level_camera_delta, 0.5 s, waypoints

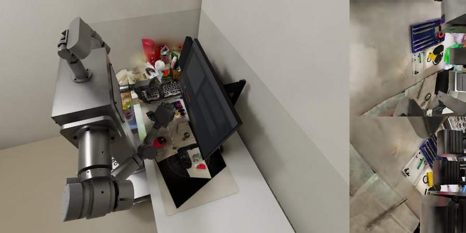R -69 878 629, -4 89 45, -83 22 -50, 5, tips -62 -83 121, -60 -94 119, -34 -105 112, -6 -90 64. L -132 840 712, 28 76 -58, 90 1 44, 47, tips -58 82 129, -64 135 124, -42 160 128, -11 105 32. Camera 973, 0 82 57, 100 0 0

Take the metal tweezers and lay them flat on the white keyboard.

R506494500502504502499t500500500i500501499m500500500r500500500 L512496502498499498502t500500500
